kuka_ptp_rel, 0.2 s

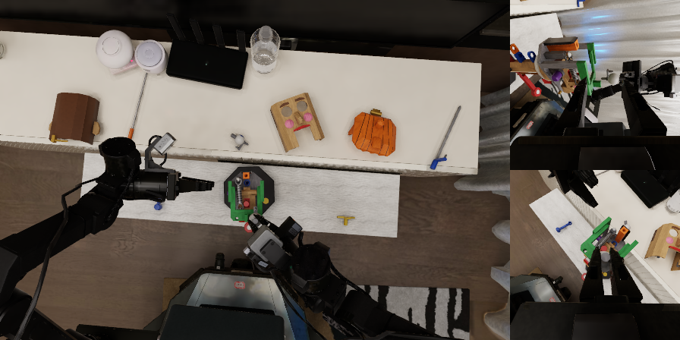R joints 56 83 -46 -22 -16 -17, 313 -39 241, 54 66 -53, 77 -63 0, 9. L joints -19 100 -62 -21 -63 -40, 374 64 210, 4 -98 -17, -9 -17 98, 44. Camera 384 -34 870, 5 1 -100, 8 -100 -1

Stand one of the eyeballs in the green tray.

R: PTP_REL {A1 -0.80, A2 0.28, A3 1.59, A4 -2.12, A5 1.32, A6 -0.55}
R: GRIP(0.0)
L: GRIP(44.3)
